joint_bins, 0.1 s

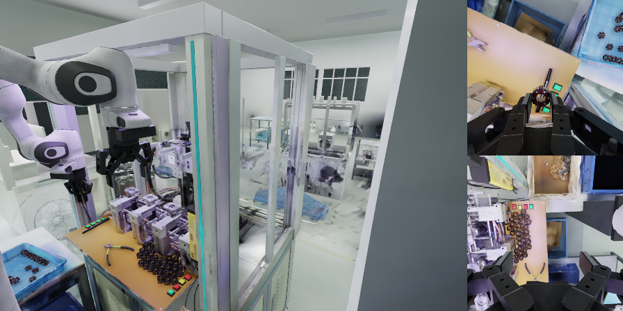R joints -1 -41 -1 -153 1 111 46, 327 -256 651, -1 2 -100, -100 5 1, 85. L joints 29 5 -22 -156 4 161 116, 399 293 401, 1 -1 -100, -39 92 -1, 24. Camera 7 -815 897, 80 52 -29, 55 -84 0

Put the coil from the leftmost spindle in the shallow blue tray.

128 128 128 128 128 128 128 255 124 137 147 122 144 143 116 0
